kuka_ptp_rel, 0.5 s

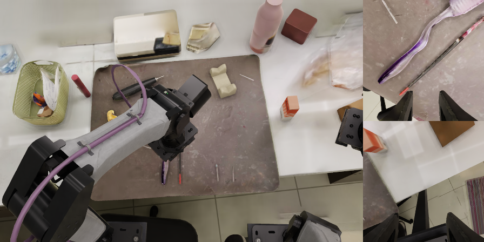R joints -25 66 66 -76 -1 -5, 199 -318 214, 23 -8 -97, -34 -94 0, 46. L joints -39 95 61 -57 0 -84, 213 54 82, -2 0 -100, 70 -72 -1, 25. Camera -3 -5 861, 34 5 -94, 2 -100 -5

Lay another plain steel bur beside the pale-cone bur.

L: PTP_REL {A1 14.52, A2 0.44, A3 -7.86, A4 8.70, A5 -0.19, A6 -5.60}
L: GRIP(25.7)
